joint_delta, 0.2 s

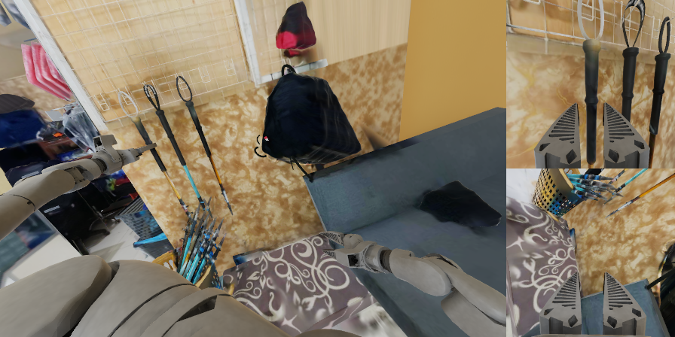R joints -42 -18 -34 -97 -48 13 40, 505 170 543, 41 78 -48, 57 19 80, 59. L joints 150 58 -106 -71 -93 10 -25, 355 916 1091, 91 42 -2, 42 -91 1, 58. Base. Head 35 27. Camera 15 45 1152, 72 58 -38, 51 -82 -26

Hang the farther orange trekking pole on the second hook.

R500500500500500500500501 L479466494466511524492502 B500500500 E500500
